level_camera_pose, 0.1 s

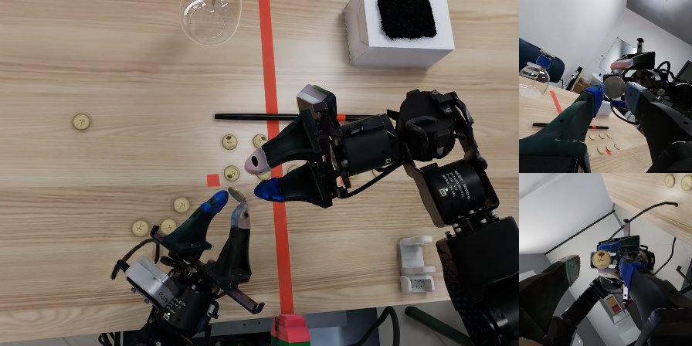R 111 499 108, -91 30 -29, 39 85 -36, 42. L 87 502 82, 33 -43 84, 66 -53 -53, 23. Camera 701, 22 95 22, 97 -23 0
R528625277409530471539585464042 L522626270533457584566447447023

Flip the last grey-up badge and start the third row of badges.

R526625275409530472539584463042 L522626271533457584566447447012
